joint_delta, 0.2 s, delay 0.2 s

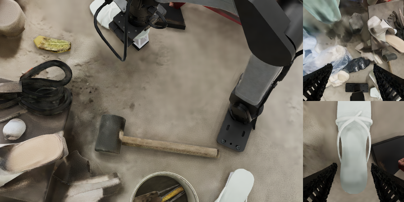R joints -12 98 65 -47 2 9, 328 -310 55, 15 -8 -98, -39 -92 2, 80. L joints 12 76 99 -85 6 10, 268 273 313, 48 0 -88, 1 -100 1, 94. Camera 148 27 761, 9 -24 -97, -92 -40 1

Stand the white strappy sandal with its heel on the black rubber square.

R512479588385504513501
